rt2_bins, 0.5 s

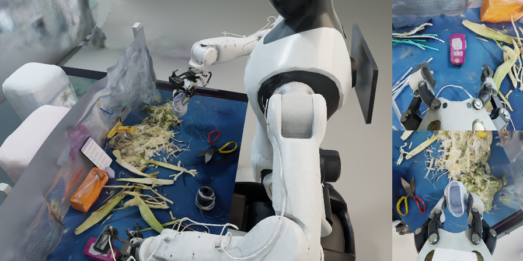R 417 -179 154, 35 51 -79, 82 -57 0, 48. L 430 506 108, 76 -7 -64, -9 -100 0, 109. Camera 123 721 968, 16 -66 -73, -97 -23 0

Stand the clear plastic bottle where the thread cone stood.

0 33 91 116 129 127 127 195 128 128 128 128 128 128 22
